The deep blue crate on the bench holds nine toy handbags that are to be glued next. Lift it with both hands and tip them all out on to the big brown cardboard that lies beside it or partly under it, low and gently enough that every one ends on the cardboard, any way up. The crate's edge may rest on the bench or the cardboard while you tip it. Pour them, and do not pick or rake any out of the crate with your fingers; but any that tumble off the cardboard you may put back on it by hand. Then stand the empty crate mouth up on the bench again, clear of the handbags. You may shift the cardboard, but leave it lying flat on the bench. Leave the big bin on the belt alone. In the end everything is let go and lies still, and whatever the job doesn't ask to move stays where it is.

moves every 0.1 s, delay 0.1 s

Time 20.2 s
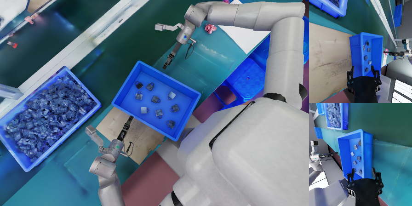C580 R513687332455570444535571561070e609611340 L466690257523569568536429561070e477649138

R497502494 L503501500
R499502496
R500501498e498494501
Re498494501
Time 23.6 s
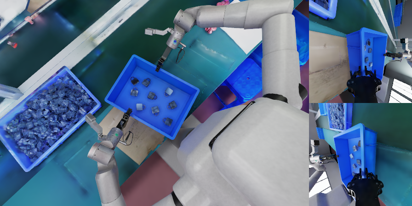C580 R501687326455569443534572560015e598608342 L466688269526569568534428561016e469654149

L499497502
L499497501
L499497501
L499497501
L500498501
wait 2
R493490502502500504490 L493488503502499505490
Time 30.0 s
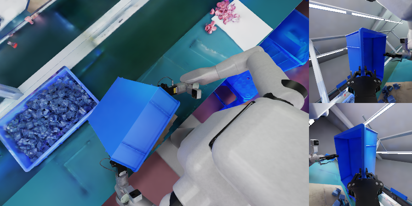C580 R496661285425445464495451587015e608651325 L461659227504444583582549529015e523665142

hold
R495492503498500496490 L495493505497500496490
R489484507495500492490 L489485510494501493490
R487477510494500490490 L486477513493501490490
R486474512492500487490 L483474515491501488490
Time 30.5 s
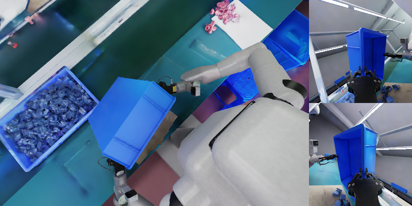C580 R493658287420449469492458590015e608647328 L457655230499449586587542526015e524665142

R487475512492500486490 L484476517490502487490e492485483
R489476513492501487490 L485478518490503488490e485484481
R491481514492501487490 L487482519490503488490
R492483515492501487490 L489484520490503488490
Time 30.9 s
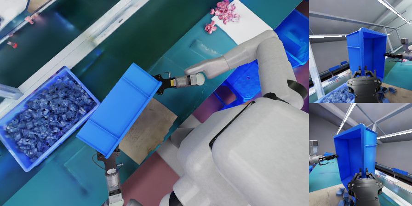C580 R487650294409464478486475596015e611636333 L449647238491463593595526519015e521660136

R494486516492501487490 L490487521490503488490
R495488518492501487490 L491489523490503488490
R497491520492501487490 L493492525490503488490
R498492521492501488490e517484498 L494493526490503488490
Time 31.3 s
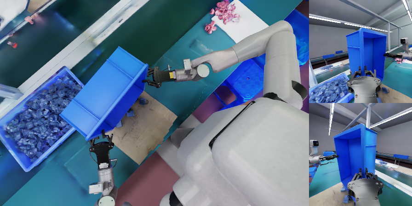C580 R484646301403481484485493599015e616627335 L444643247488480597599507514015e512655132

R499492522491501488490e517486497 L496493527490503488490
R500494524490502487490 L498493528490503489490
R502493525491502487490 L500492529490503489490
R503491526491501488490 L501492530490503489490
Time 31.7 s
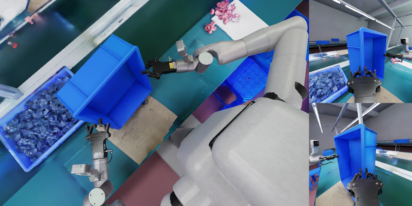C580 R484646311401500488488512599015e622620334 L441643258488499599599488511015e498652132

R504492527491501488490 L503492530491503489490
R505493528491501488490 L504493531491502489490
R507495529491500488490 L506495531490502488490
R508496529491500488490 L508496531490503489490
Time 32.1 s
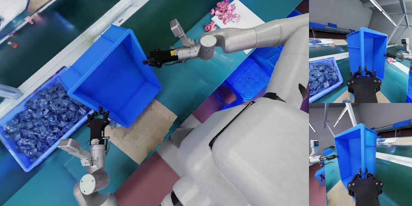C580 R486646321402518488494530595015e627614333 L442644270491517598594470513015e481649136

R509499528490500488490 L509499530490502489490
R510502528490500488490 L511501529490502488490e462491528
R513504527490500488490 L514504528491502488490e468499532
R515505527489501488490 L515504529491501488490
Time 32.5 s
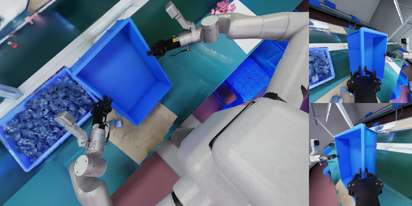C580 R490649332408535484502545589015e628611333 L445647282498535594587455519015e465645146

R517509525489501488490 L517507528491501488490
R518510525489500488490 L519508528492501488490
R511504516494500494490 L512502517496501493490
R512505513494501494490 L513503515496501493490
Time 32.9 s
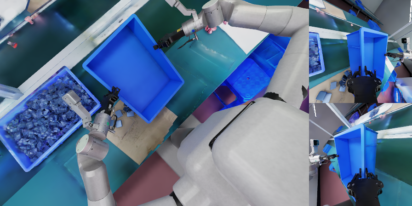C580 R497654341415548478511557582015e628610333 L452653291505549587579444526015e457648161

R519513515491500490490 L520512518493501489490
R515511514493500493490 L516510516495501491490
R516511512493501494490 L517509514495500492490
R522515513491501491490 L523514515494500490490
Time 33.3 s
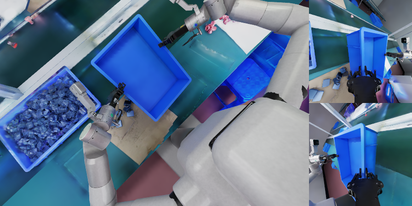C580 R504659346421556473518563576015e628610333 L459658296512556582572438532015e455651170

R522515512492501492490 L522514515495500490490
R522514511493501493490e500505500 L522513513495500491490
R525517509492501492490 L525515513494500491490
R527520508491501492490 L526517512494501491490
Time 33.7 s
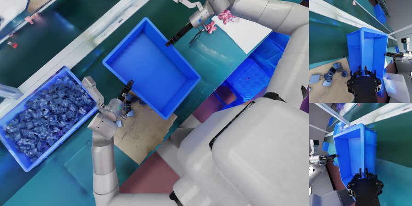C580 R514666351429562467527567569015e627611333 L468666301520562576563433539015e455654178

R528520507492501493490 L527517511495501491490e509515520
R528519505492501493490 L527518509495500492490e510515518
R529519504493501493490 L528519509495500491490
R529519503493502494490 L528518508495501492490
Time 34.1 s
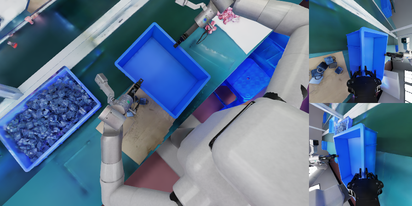C580 R525675354436566462535570562015e628612333 L479675304527567570556430544015e458659185

R530520502493502494490 L528519507496501493490
R530520501494502494490 L528519506496501493490
R529521500494502495490 L527520505496501494490
R529521499495502496490 L526520505497501494490
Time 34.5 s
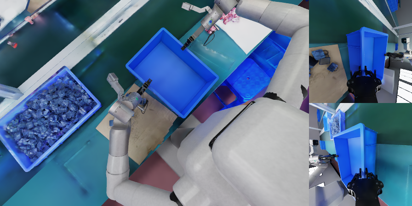C580 R537683355441569458542571557015e630612332 L490684305534569564551429549015e461663189

R526520499495503497490 L523519504498501495490
R517512499496502498490 L515511504499500496490
R511512499497502499490 L510511503
R508513499 L507512504500500498490
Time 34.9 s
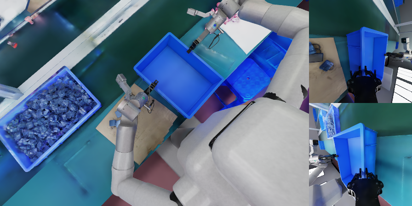C580 R545691354443569456546571553015e631613331 L498691306538570561549429550015e464666190

R509514498e498497501 L507513502
R506510499e497497502 L505509502
R504506500499501499490 L504507503500500498490e510508502
R503505501 L503505503e510508503
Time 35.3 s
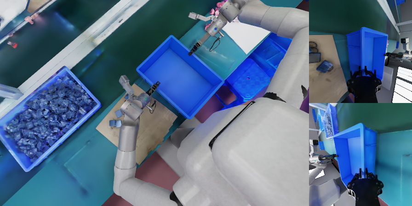C580 R548696354443569456547572552015e631612331 L500696306539570560549429551015e466668190

R503505500 L503505503
R503505500 L503505502
R503506500 L503505502
R503505499498501500490 L503504502
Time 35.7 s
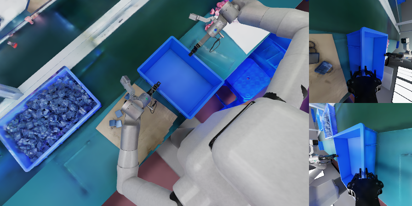C580 R549699354443570456547571552015e630613331 L501699306539570560549429551015e469670190

R502503499 L502502502
L502501501
L501499502
L501499502
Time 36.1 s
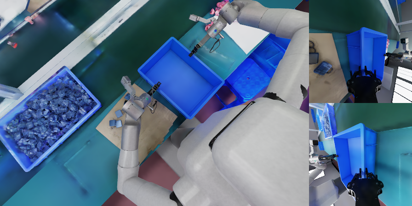C580 R550700354443569456548572551015e630613332 L502700307539570560548429551015e469670190

L501499502
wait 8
R500499499500500500525 L500499501500500499524
R500499499500500500525 L500499501500500499524
R500499500500500500520 L500500500500500500519
R503502503501500499505 L497503498
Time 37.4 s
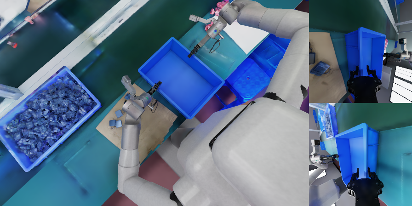C580 R549699353442568455547573550036e630613332 L503699307541568561547427550036e470671191

R503502503 L497503498
R501501502 L498502498
R501501502 L499502499
R504496504500500500511 L496495494500500500511
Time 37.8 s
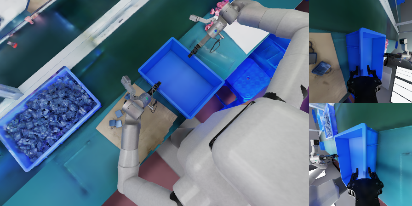C580 R550699353443569455547572550038e630613332 L502699307540569560547428551037e469670190

R506492506500500500511 L493488489500500500511
R509489508500501500518 L488482482501500500518
R511487509500501500513 L486478477502500499512
R510488509501501500507 L486481478502500499507
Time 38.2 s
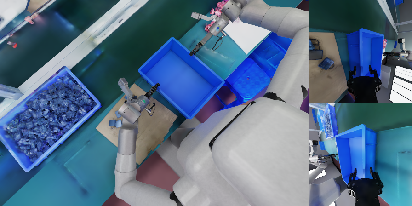C580 R552696355443569455548572550055e631612331 L499694302541568561546427550055e467668185

R509488509501501500512 L488485476504500497512
R509488508500500500511 L488486472505500494512e503494463
R507489508500500500507 L488490472504500495507e505494465
R507490508 L490494471505499495500
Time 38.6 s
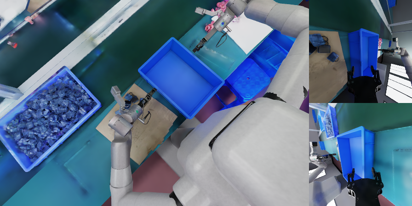C580 R556692358443569455548572550069e633611330 L494687292545561565542421545068e466665173

R507491507 L492498469505500495500
R506493506 L492502469503500496500
R504496503 L495502481
R504497503 L498504485500499498500
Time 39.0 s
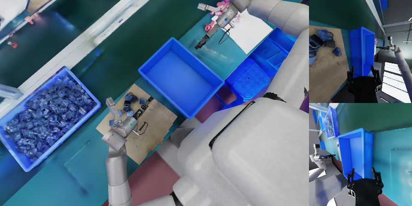C580 R558689361443569455548572551069e633610330 L490685281549554569537416539069e468660159

R504497502 L499503485502500498500
R503497502 L498505484501500498500
R503497502 L499504487e499486485
R503497502 L500503490501500499500e496486488
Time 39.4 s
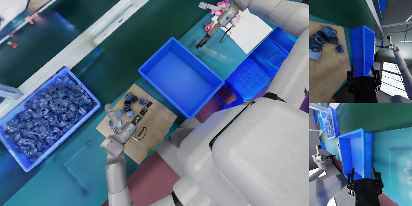C580 R559688361443569455548572551069e633610330 L490686275550551570534414538069e470657152

R503498502 L500503491
R502499501e499494501 L500503491500500499500
R502499501e499494501 L500502492501500499500
R500496504 L500503492
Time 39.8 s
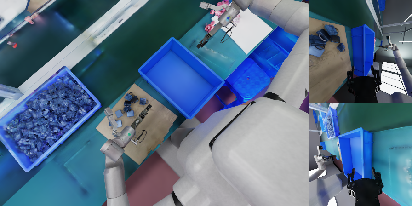C580 R560687361443569455548572550069e633609330 L489686272551549571534413537069e469653148

R499496502 L500502494500500499500e497491494
L501501497e495492497
L501502498
hold
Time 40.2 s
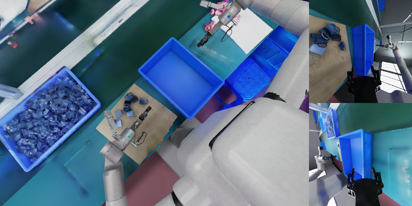C580 R560686362443569456548572550069e633608330 L489687270551549571533413536069e469651146

hold
hold
hold
hold
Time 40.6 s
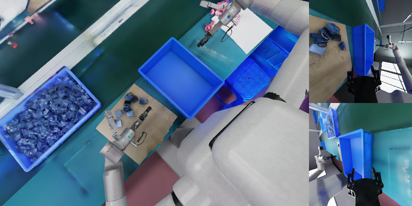C580 R560686362443569455548572550069e633608330 L489687270551549571533413536069e469651146

hold
hold
hold
hold
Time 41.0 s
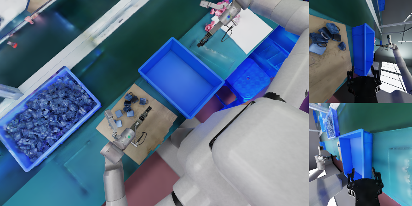C580 R560686362443569455548572550069e633608330 L489687270551549571533413536069e469651146

hold
hold
hold
hold
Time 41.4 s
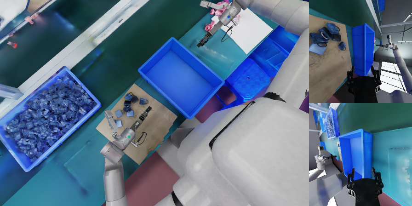C580 R560686362443569455548572550069e633608330 L489687270551549571533413536069e469651146

done
